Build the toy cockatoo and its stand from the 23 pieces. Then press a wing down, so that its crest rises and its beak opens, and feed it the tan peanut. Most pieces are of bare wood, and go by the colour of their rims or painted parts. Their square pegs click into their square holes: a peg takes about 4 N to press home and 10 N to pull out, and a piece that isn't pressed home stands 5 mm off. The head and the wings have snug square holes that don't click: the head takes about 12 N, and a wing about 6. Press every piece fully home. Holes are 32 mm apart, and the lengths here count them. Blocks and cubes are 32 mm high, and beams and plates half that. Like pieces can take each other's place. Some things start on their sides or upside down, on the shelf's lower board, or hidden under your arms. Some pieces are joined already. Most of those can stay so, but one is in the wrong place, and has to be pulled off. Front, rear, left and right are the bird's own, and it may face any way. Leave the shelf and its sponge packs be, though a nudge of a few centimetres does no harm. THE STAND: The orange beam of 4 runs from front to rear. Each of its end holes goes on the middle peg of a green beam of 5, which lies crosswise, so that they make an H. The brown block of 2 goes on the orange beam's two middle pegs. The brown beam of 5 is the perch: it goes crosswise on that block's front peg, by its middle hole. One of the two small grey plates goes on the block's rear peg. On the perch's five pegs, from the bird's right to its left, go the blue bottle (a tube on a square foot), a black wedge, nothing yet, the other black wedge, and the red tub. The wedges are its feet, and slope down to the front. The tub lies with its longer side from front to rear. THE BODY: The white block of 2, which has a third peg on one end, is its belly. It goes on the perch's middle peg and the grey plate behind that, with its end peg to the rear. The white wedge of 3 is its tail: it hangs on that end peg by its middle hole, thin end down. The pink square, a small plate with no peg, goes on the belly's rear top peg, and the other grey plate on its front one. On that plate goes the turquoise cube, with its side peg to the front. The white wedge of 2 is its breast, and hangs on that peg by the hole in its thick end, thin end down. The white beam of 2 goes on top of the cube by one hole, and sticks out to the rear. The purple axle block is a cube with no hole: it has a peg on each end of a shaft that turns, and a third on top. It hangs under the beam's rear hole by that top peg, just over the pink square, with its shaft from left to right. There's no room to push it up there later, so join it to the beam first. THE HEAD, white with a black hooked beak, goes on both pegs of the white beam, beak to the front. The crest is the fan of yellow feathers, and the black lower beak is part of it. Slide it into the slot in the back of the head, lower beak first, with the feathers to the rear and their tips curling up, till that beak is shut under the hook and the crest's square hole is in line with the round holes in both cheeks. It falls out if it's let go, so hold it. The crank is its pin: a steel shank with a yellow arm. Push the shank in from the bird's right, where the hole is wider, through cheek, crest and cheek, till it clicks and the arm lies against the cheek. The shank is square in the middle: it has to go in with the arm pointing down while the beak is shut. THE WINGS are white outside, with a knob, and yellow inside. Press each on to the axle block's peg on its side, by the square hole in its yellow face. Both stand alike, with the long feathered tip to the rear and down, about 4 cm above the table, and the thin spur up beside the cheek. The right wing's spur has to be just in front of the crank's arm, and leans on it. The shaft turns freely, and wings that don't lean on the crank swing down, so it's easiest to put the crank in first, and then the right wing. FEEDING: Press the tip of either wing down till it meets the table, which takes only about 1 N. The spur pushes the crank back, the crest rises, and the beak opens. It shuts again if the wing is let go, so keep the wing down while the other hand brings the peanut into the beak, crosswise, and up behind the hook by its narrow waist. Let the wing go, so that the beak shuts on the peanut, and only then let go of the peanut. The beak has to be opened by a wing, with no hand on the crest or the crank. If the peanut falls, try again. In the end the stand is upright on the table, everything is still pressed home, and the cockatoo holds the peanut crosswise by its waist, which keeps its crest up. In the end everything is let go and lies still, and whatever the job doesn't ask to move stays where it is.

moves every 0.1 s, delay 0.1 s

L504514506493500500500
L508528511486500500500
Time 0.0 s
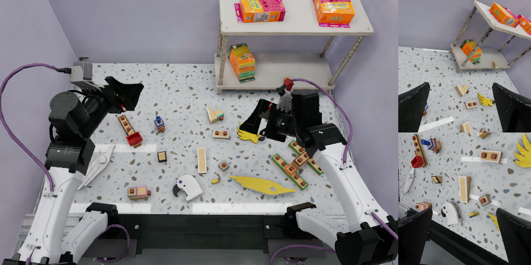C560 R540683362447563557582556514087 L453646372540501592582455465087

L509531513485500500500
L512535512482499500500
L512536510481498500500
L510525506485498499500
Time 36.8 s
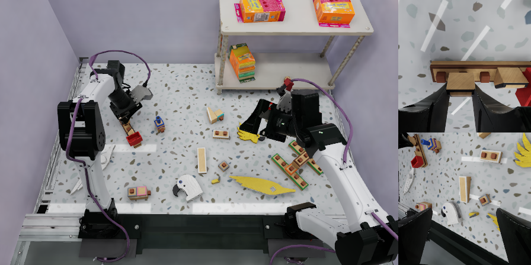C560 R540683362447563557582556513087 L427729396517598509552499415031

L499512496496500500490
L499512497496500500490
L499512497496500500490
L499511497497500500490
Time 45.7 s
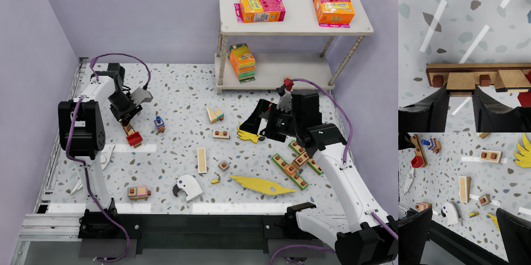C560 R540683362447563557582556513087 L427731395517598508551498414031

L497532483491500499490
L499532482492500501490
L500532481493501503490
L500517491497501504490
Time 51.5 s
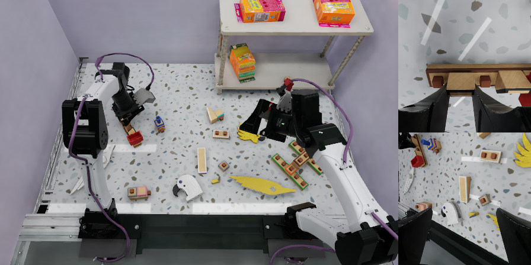C560 R540683362447563557582556513087 L427732395511599505551498414031

L498539477490500494490
L501538476494501497490
L502536477496501501490
L503517491499501503490
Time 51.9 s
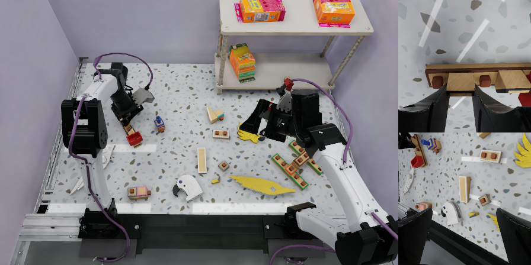C560 R540683362447563557582556513087 L427732395513599506551498414031

L501499504501500503490
L501500502498500503490
L500499502498500503490
hold
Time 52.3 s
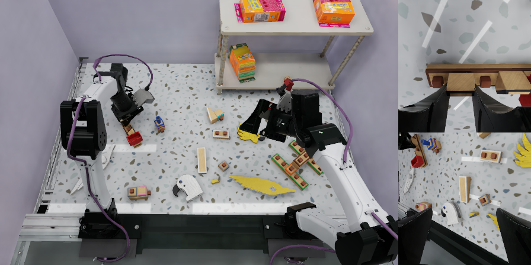C560 R540683362447563557582556513087 L427732395513599507551500414031

hold
hold
hold
hold
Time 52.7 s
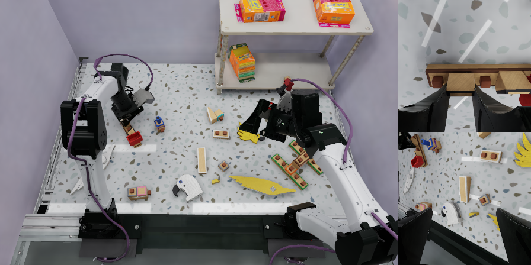C560 R540683362447563557582556513087 L427732395512599507551500414031

hold
hold
hold
hold
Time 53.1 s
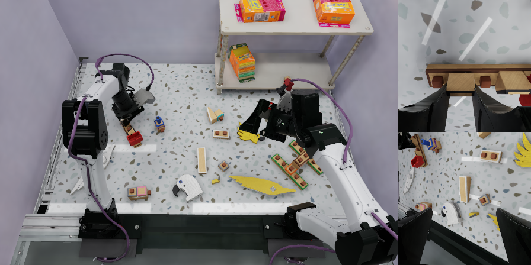C560 R540683362447563557582556513087 L427732395511599506551500414031

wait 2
L500513493496500501490
L500526486492501503490
L500533483487500505490
L501540479483500506490
L499540481482500502490
L497541482481500497490
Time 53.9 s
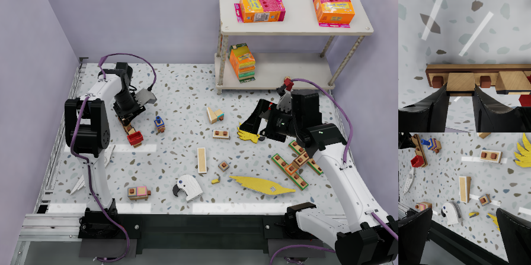C560 R540683362447563557582556513087 L427732395506600503551500414031

L497540479486500494490
L499538477491500491490
L500536476496501494490
L502534478498501498490
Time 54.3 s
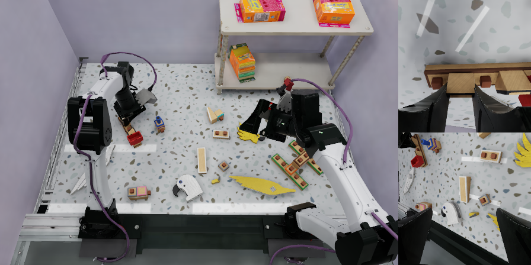C560 R540683362447563557582556513087 L427732395506600500551497414031

L503515491500501500490
L503497504502501500490
L500500500500500500490
L500500500
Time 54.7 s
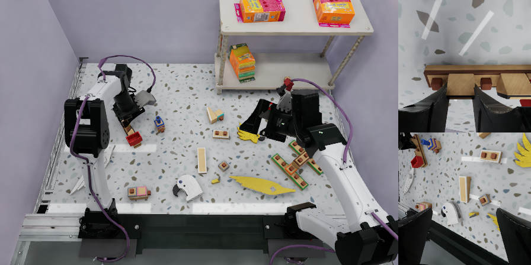C560 R540683362447563557582556513087 L426733394506600504551500414031

hold
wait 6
L500500500500500500514
L500500500500500500514
L500500500500500500514
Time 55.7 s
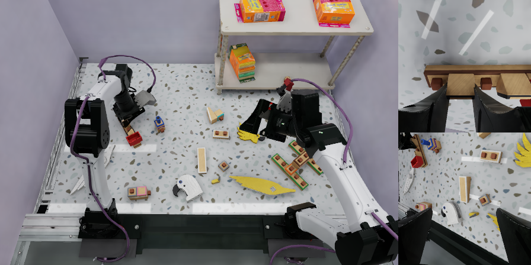C560 R540683362447563557582556513087 L426733394506600503551500414036

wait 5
L500489499
L500480499
L499471499
L499462500
L501447500
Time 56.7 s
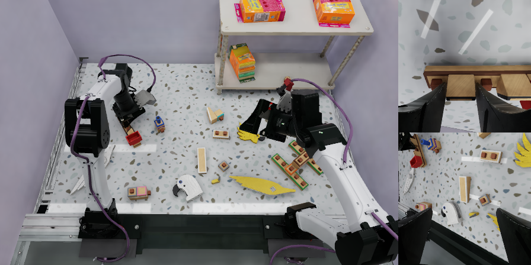C560 R540683362447563557582556513087 L426732395506600503551500414041

L502435497
L517428497501501500500
L532427495500502501500
L545443490498503502500
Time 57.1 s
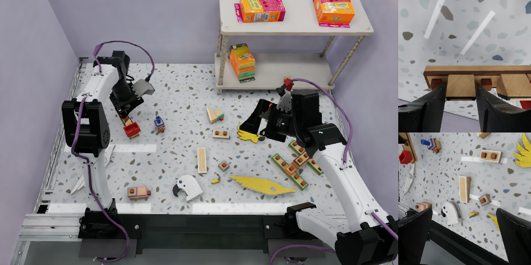C560 R540683362447563557582556513087 L427718398506600506551502414041

L551462486495503502500
L548484482491501503500
L528495483491498503500
L526499485493498503500
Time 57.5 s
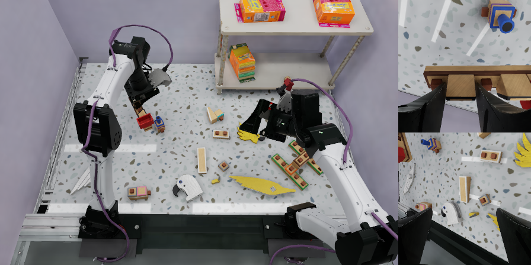C560 R540683362447563557582556513087 L444706398505600506544503410041

L528498485496498503500
L538497488498499503500
L532497491
L528506492
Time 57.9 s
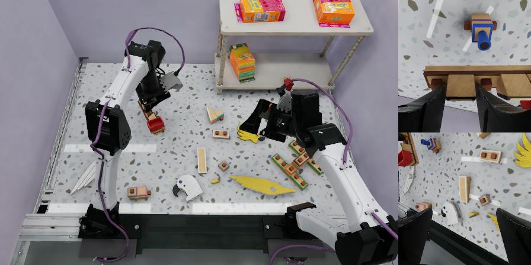C560 R540683362447563557582556513087 L453708396502600502544501410041

L517511492499498501500
L514515494
L509512496
L509511498
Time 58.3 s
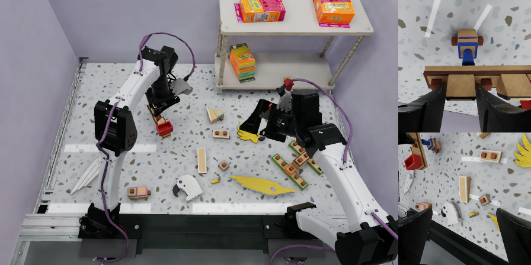C560 R540683362447563557582556513087 L459712394501600500543499410041

L507510499
L504512498
L504511497
L504514498
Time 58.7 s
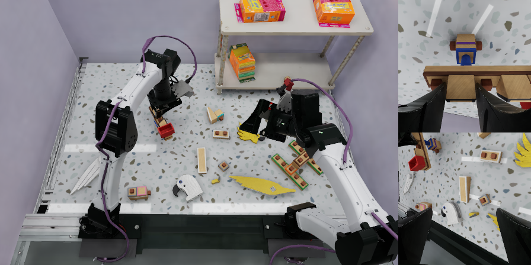C560 R540683362447563557582556513087 L461714393500600501543501410041

L505517498
L505519498
L505521497
L505523497
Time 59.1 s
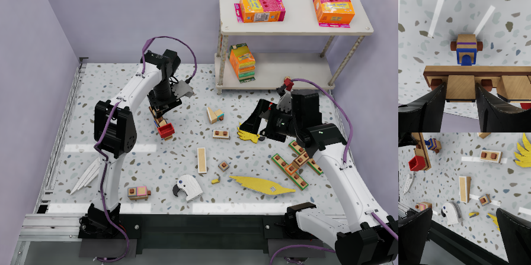C560 R540683362447563557582556513087 L461714393500600503543503410041

L505524497
L505525497497499500500
L505524497496499500500
L505524497496499499500
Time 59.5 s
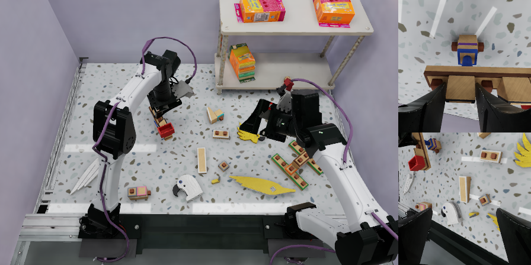C560 R540683362447563557582556513087 L460714394500600504543504410040

L505524497496499499500
L505524497496499499500
L505524497496499499500
L505524497495499499500
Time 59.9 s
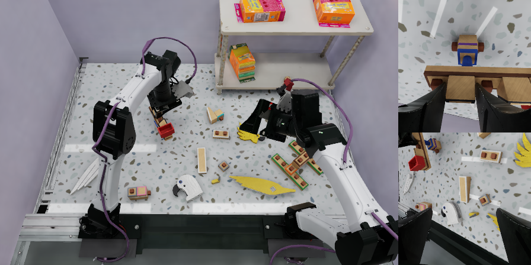C560 R540683362447563557582556513087 L460714394500600505543504410040

L505524497495499499500
L505524497495499499500
L505524497495499499500
L505524497495499499500
L505524497495499500500
L505524497495499500500
L505524497495499500500
L505524497495499500500
L505524497495499500500
L505524497495499499500
L505524497495499499500
L505524497495499500500
L505524497495499500500
L505524497495499500500
L506526496495500499518
L507528495495500499518
L507533495495500499518
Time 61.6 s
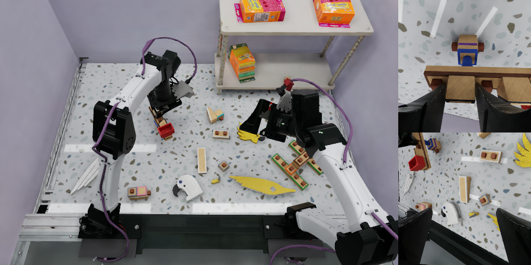C560 R540683362447563557582556513087 L460714394499600505543505410041

L507538496495500499518
L507542496494500499518
L507545496494499499518
L507548496493499499518
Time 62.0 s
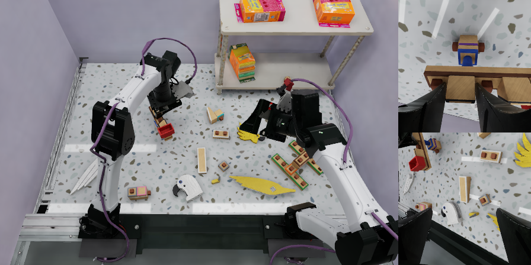C560 R540683362447563557582556513087 L460714393500600507543506410041

L508550497493499499518
L508551498493499499518
L508554498492499499518
L508557498492499499518
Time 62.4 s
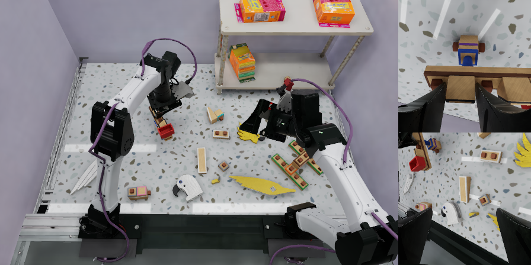C560 R540683362447563557582556513087 L460714393500600508543507410041

L508557498492499499518
L508557498492499499518
L508557498492499499518
L508557498491499499518
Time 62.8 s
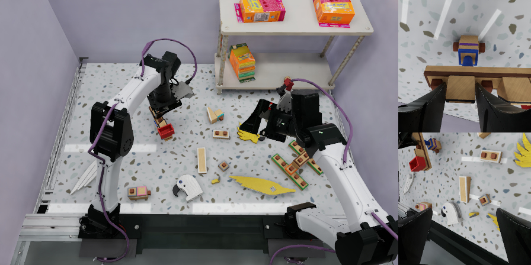C560 R540683362447563557582556513087 L460714393499600509543508410041

L508557498491499499518
L508557498491499499518
L508557498491499499518
L508557498491499499518
L508557498491499499518
L508557498491499499518
L508557498491499499518
L508557498491499499518
L508557498491499499518
L508557498491499499518
L508557498491499499518
L508557498491499499518
L508557498491499499518
L508557498491499499518
L508557498491499499460
L508557498491499499460
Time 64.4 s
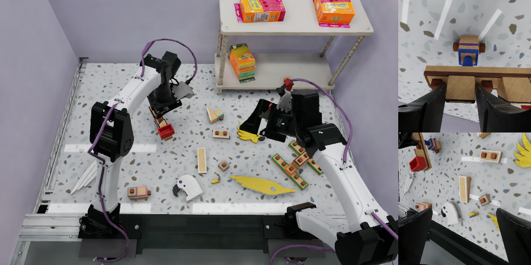C560 R540683362447563557582556513087 L461714393499600508543508410038

L508555499492500499465
L500500500500500500470
L500500500500500500470
L500500500500500500470
hold
R495504509506495499466 L500491500
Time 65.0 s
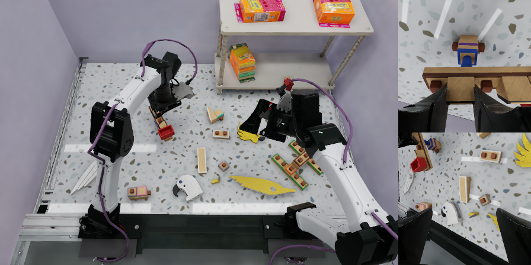C560 R540683362447563557582556513087 L461714393499600509543508410031

R491508518512491498466 L500481499
R487512524518486498475 L505471496497499495490
R484515527521484497500 L510463492495498490490
R482512526524482497500 L515471485492497483490
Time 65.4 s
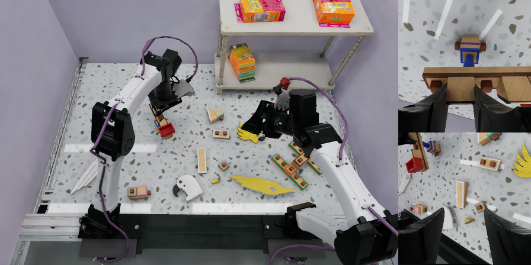C560 R538686366445560559582553522053 L462711394500600509543508410031

R481506526527482498500 L520484477488496478490
R480504523529481498500 L522495473484495475490
R479503520529481498500 L524496474484494473490
R479503516530481497500 L526493475485494472490
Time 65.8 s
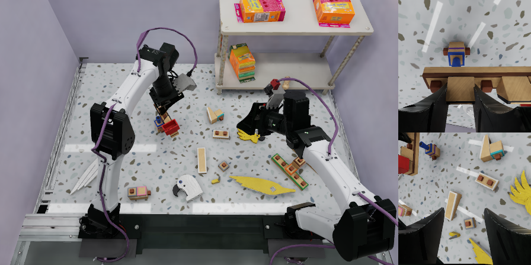C560 R535692372439550561579544543053 L467707392516599502545494411031

R479501514530481497500 L529491476485494471490
R481501511530482497500 L531485479487494470490
R482500509530483498500 L532479481488494468490
R483500506530483498500 L531475483489493468490
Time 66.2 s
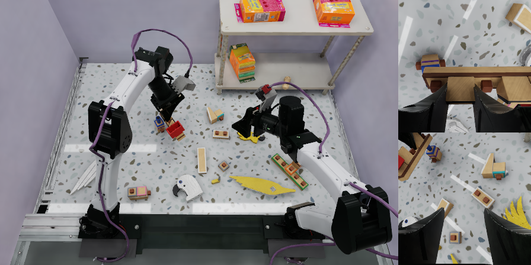C560 R531695375431538562572530563053 L472710386536592488546471416031

R483499503531484497500 L531470484490493467490
R483497500531484497500 L530463486491493466490
R484496497532485497500 L529457487491493465490
R485495494532485498500 L528451489492493465490
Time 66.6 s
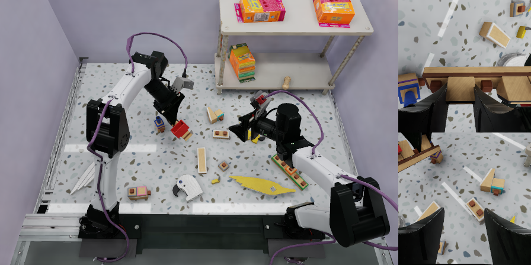C560 R528698376424526560564511576053 L478710383557580480542451424031

R486496492532486498500 L526447489492493465490
R487494490532486498500 L523447490493494467490
R488492488532487498500 L521447490494495468490
R489490485532487498500 L517449492495495472490
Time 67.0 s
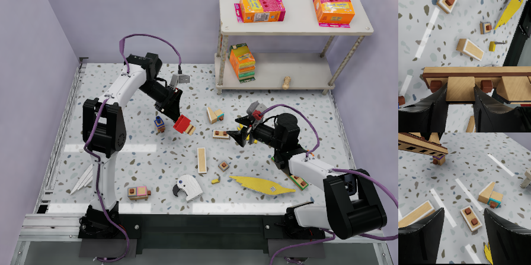C560 R526700374418514556555489583053 L482705381575563478534435432031

R489489483532488498500 L514450493496496474490
R489489482530489498500 L511452494497496477490
R489489482528490498500 L509454494498497479490
R489489485524492499500 L507458494499497482490
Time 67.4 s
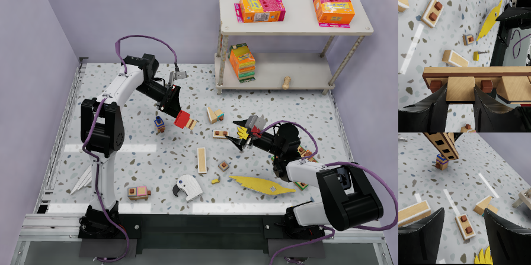C560 R524700369414503550547467582053 L485701381584549477525427436031

R489490487521493499500 L506460494499497484490
R487492491516495500500 L505462494500498486490
R486494494512496500500 L504463494501498487490
R487496496508497500500 L504464495501498488490
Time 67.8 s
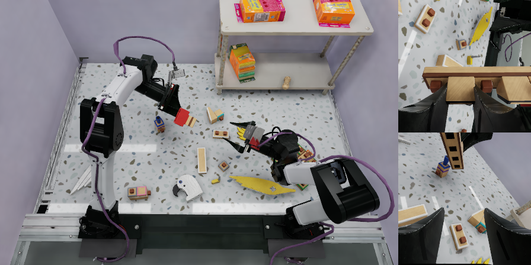C560 R521698367411495545541452578053 L486699381587543477522424439031

R490497498505498500500 L503465495501498489490
R492497501504500500500 L503466495501498489490
R491497503 L503467495502498490490
R492497504 L502467495502498490490
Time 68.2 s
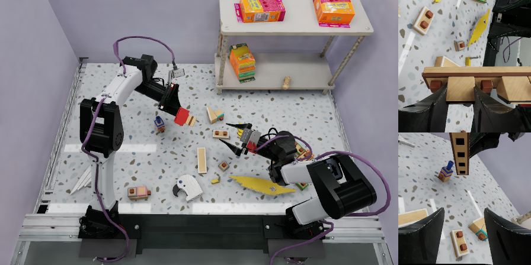C560 R518698365409493541538449577053 L486698381588542477521424439031

R493496506 L502467495502498490490
R495494508502502501500 L502467495502499490490
R496494507 L502467495502499490490
R496495506 L502467494502499491490
